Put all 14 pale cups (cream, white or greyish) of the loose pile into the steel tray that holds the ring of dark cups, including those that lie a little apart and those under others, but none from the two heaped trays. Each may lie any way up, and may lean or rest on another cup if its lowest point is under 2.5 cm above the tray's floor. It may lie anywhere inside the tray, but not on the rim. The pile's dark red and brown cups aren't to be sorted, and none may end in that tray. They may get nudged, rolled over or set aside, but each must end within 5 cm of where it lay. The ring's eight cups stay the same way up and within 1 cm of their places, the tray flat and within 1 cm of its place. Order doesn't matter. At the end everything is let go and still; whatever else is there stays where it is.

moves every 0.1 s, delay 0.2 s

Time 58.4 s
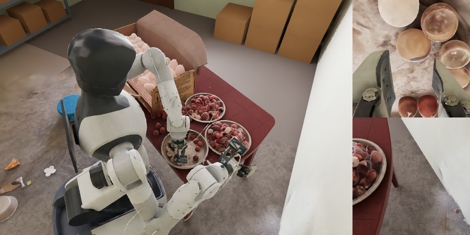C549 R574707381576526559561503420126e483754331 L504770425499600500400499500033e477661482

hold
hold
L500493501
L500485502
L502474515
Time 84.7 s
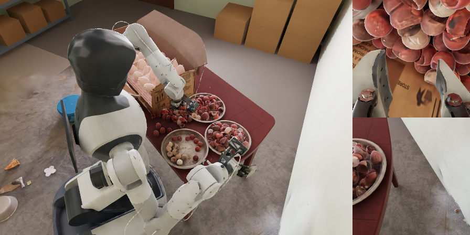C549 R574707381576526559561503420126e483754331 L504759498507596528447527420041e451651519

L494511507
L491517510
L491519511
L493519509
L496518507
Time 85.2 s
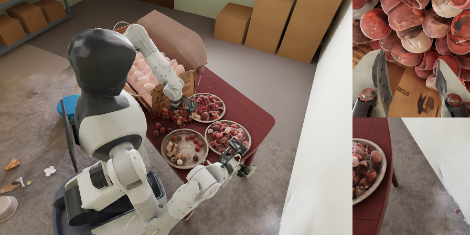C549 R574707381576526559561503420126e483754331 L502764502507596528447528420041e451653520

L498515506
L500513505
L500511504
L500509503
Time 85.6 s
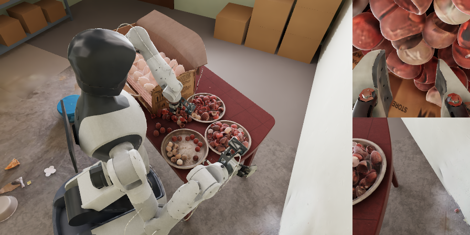C549 R574707381576526559561503420126e483754331 L501770504507596528447527419041e452656521

L500506502
L500504502
L500502501500500500469
L500502501500500500469
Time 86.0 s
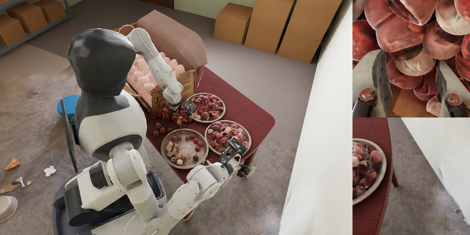C549 R574707381576526559561503420126e483754331 L501773505506596528447527419040e453658521

L500501500500500500479
L499501500500500500479e502496496
L499501500500500500479e502496496
hold
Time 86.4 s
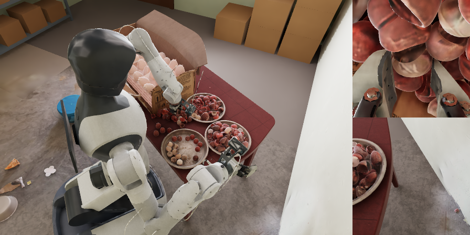C549 R574707381576526559561503420126e483754331 L501773505507596528448528419031e453658521

hold
L499495498
L499490496
L499475492
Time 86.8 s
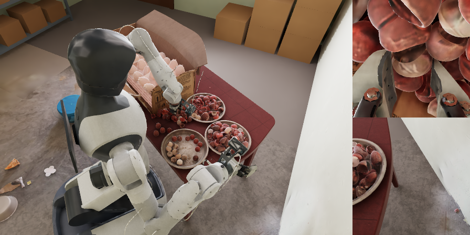C549 R574707381576526559561503420126e483754331 L501773505506596529447528420031e453656520

L499464489
L501467490
L500475492
L499487496
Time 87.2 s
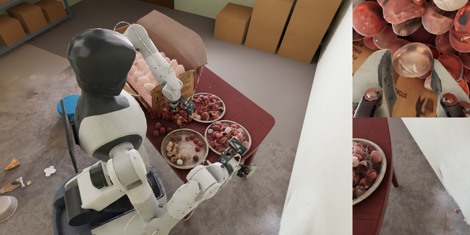C549 R574707381576526559561503420126e483754331 L500762501506596529448528419031e450652520

L501494498
hold
hold
L502497488498502501490
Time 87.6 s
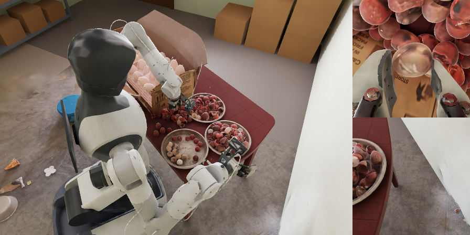C549 R574707381576526559561503420126e483754331 L500759501507596529447528420031e449649519

L505496477497504501490
L511495456496506501490
L512495440495506502490
L515496431495508502490
L516498430495509502490
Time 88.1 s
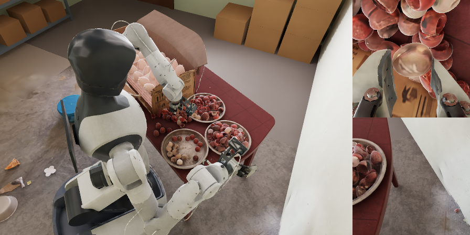C549 R574707381576526559561503420126e483754331 L503757484506597522441521422031e455650514

L516500429494509502490
L516501429494509502490
L515502429494509503490
L515502428494509503490
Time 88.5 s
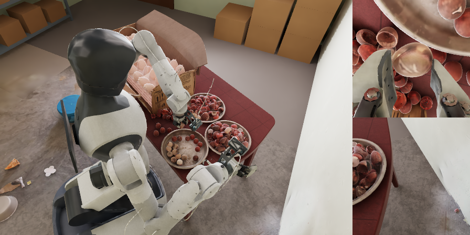C549 R574707381576526559561503420126e483754331 L509757456505599514431513429031e467654500

L515501430494508502490
L515501431494507502490
L512511442495507502490
L510520452495506502490e510517459
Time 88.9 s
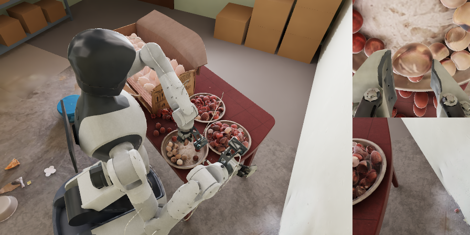C549 R574707381576526559561503420126e483754331 L515758428502600506423505437031e476660484

L506527472496504502490e506515471
L505530490498503500490
L502525498500501500514
L499517499501500500505
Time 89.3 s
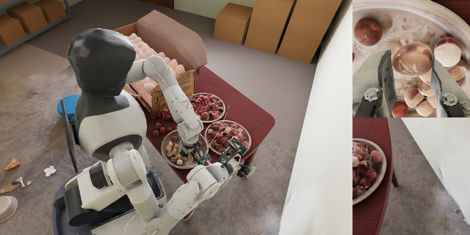C549 R574707381576526559561503420126e483754331 L518767414500600499418500443031e479667472

L500508500
L500503501
hold
hold
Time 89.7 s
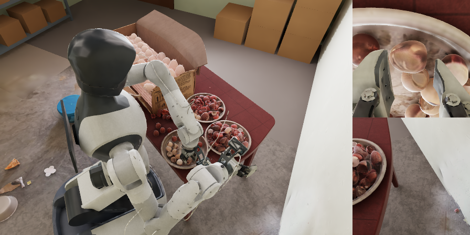C549 R574707381576526559561503420126e483754331 L517771414500600500418500443036e480670470

hold
L500489501
L499476503
L493466523
